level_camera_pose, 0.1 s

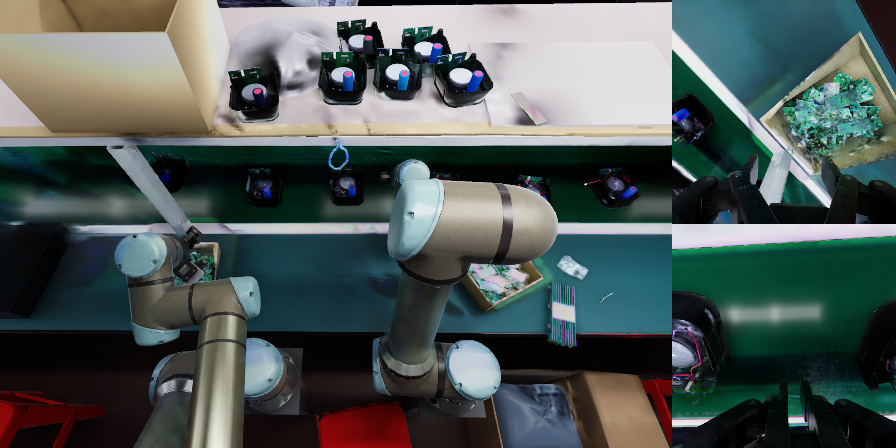R 183 942 717, 3 80 60, -100 0 6, 15. L -395 824 403, -18 88 45, -66 23 -72, 67. Camera 1038, -2 86 50, 100 2 0
R546736429503580560400500506015 L401706351482588545434523428067

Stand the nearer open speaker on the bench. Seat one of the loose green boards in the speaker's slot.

R550735429504580560400500507016 L400709350481588543437523426066
